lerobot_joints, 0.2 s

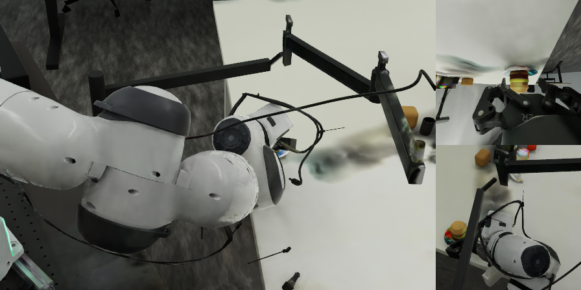R joints 32 91 55 -99 -125 182 24, 665 144 840, 59 60 -54, -72 69 -2, 88. Camera 7 -872 1614, 39 74 -55, 88 -47 0
{"j1.pos": 31.6, "j2.pos": 91.1, "j3.pos": 54.7, "j4.pos": -99.2, "j5.pos": -124.7, "j6.pos": 182.0, "j7.pos": 24.4, "grip.pos": 99}

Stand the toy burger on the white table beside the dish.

{"j1.pos": 32.4, "j2.pos": 92.7, "j3.pos": 56.1, "j4.pos": -97.4, "j5.pos": -124.4, "j6.pos": 181.1, "j7.pos": 25.8, "grip.pos": 99}
